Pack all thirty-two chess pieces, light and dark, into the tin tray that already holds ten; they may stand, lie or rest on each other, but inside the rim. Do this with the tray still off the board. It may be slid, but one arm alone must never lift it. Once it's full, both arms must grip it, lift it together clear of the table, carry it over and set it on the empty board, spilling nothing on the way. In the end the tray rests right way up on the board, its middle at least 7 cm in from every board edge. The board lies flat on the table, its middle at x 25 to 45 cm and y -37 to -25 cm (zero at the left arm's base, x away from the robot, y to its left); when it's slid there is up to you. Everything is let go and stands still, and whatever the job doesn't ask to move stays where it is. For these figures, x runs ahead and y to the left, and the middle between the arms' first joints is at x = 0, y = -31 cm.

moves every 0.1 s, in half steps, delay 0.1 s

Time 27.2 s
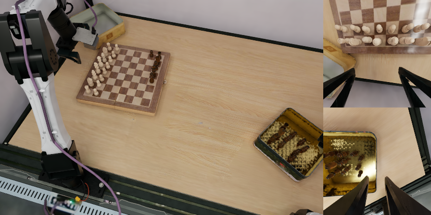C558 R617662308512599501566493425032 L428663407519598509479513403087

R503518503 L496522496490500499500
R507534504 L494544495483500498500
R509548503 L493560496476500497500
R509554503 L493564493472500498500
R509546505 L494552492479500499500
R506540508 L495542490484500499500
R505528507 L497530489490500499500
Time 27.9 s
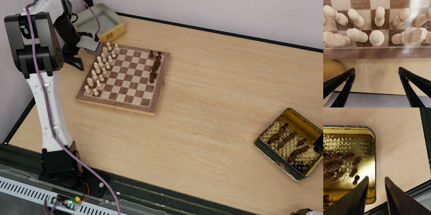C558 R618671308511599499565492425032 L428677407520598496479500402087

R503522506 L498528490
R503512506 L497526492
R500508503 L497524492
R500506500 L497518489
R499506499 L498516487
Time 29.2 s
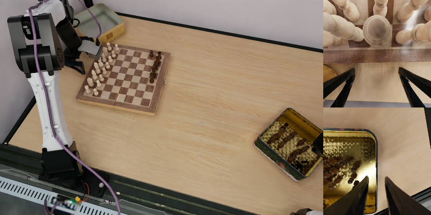C558 R619672309512599501565493425032 L427680408520598495479500402087

R497506497 L500502489
R497504497 L501502490
L501502490
R497502497 L500500492
R497502497 L500500492
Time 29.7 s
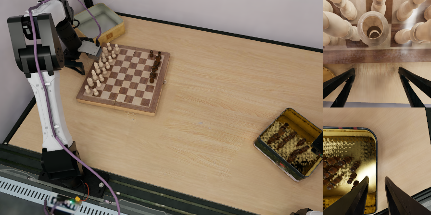C558 R619673309512599501565493425032 L427681407520598495479499402087

L501500493
L501500493
L501500493
L500500492
L500500492
L501500493
L501500493
L500500494
L501498493
L500500494
R501500501501500499473 L500498494
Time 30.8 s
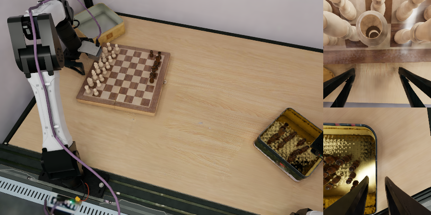C558 R618673308511599501566493425032 L427681407520598495479499402087

R501498501501500499473 L501498493
R501498501501500499485 L501498493
L500498494
L500498494
L500498494
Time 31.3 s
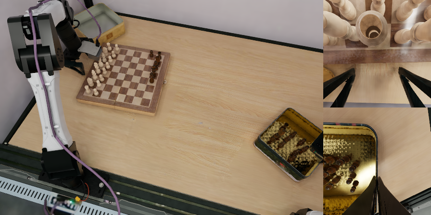C558 R618673308511599501566493425003 L427681407520598495479499402087

R495500493 L507500493
R491502483500498500500 L514498491
R482502470500494500500 L519500491
R476502458499490501500 L525498491
R465502443499486501500 L532494492
R459502435496484502500 L542494490
R454500432496482502500 L562494486500502500500
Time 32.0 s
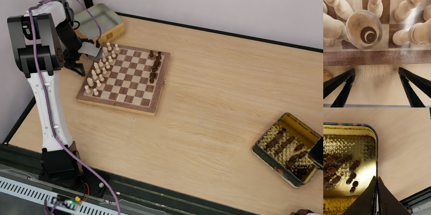C558 R614674302513599505569494428003 L428681406520598495480499402087

R448500433494480503500 L576494483
R442500438494480503500 L590494482
R434500444493480505500 L598494482
R425500458493480505500 L605494480500502494500
R421500465493482505500 L612494479498502493500
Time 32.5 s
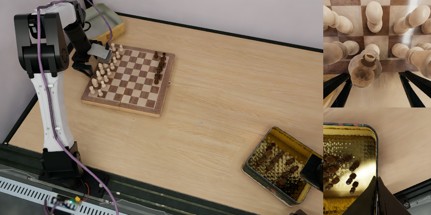C558 R602674291513599506579494439003 L439681404516599495478498403087

R417500478492486503500 L612494479498502490500
R417500486493492502500 L612494479498500490500
R421500500493496502500 L614494477498500490500
R424500509494502500500 L615494476497500489500
R428500515494504500500 L618494476497500489500
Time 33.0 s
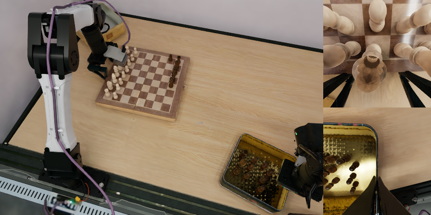C558 R586674291511599507588494453003 L454681402515599494475498403086

R426496527497504500500 L616494474498500487500
R424494535499502501500 L616494474498498487500
R422494540501500501500 L614494474498498487500
R421496544501500501500 L616494474498498487500
R420496546504498501500 L616494474498500487500
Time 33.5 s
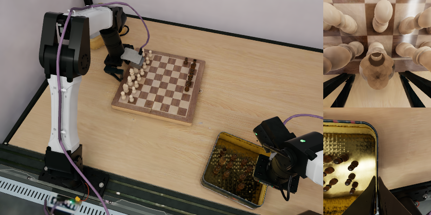C558 R572674296511599504591491460003 L469681399514599494474498403086

R415496547504496501500 L615494476498500487500
R415496547504494501500 L612494479498498487500
R414494549504494501500 L611494483498498487500
R414496549504494501500 L611494486498498487500
R418496544504494501500 L607494487498498487500
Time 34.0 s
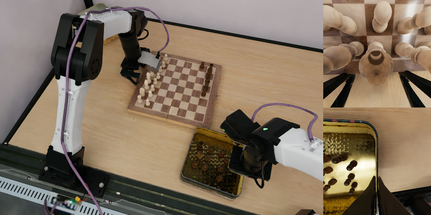C558 R556674303511599506594492467003 L484681395514599494472498404086

R421496541503492500500 L599494488498498487500
R432496535501494501500 L582494488498496487500
R440496532501494501500 L569494490498496487500
R456496524 L555494494498496487500
R464496518501498499500 L548494495500498489500
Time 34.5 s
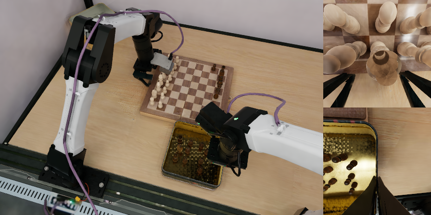C558 R545674309509599507596493473003 L491681394514599493473498404086

R475498512 L544494497500498489500
R483498509 L544494497500500489500
R492498506 L544494497500500489500
R495498506 L544494497500500489500
R495498506 L544494497500500489500
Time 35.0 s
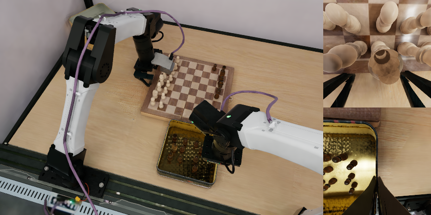C558 R543674310509599508596493474003 L491681394514599493473497404086

R493498505 L544494497500500489500
R493498505 L544494497500500489500
R495498506 L540496498500500489500
R496498504 L528496499501500490500
R496498504 L514496502501500493500
R497498503 L504496504
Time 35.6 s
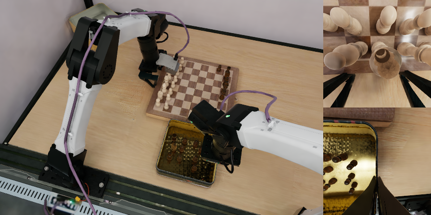C558 R542674310509599508596493474003 L496681393517598492473497404086

R497498503 L502496504
R497498503 L502496504
R497498503 L502496504
R497498503 L502496504
R499498504 L502496504
L502496504
L502496504
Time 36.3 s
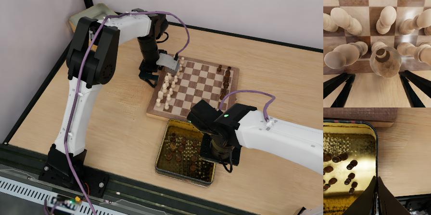C558 R542674311509599508596493473003 L496681393517598492473497404086

R504498501 L502496504
R504498501 L499498504
R503498500 L497498503
R503498500 L496498504
L494498503
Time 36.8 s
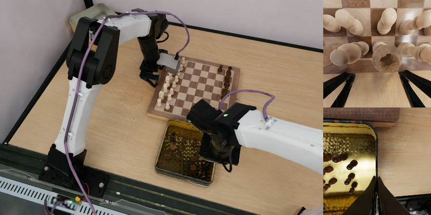C558 R542674311509599508596493473003 L497681393519598492473498404086

L494498503
L494498503
R503500500500500500523 L489492503
R503500500500500500523 L482486505
R503490500500500500516 L478468507
R501478499 L473450508
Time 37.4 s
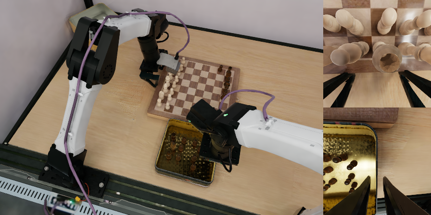C558 R542674311510599508596493473025 L497681393519598492473498404086

R501454499 L475426507
R503434497 L474404511
R504424496 L470392505
R508420491 L470386497
R511434488 L469392477500500506500
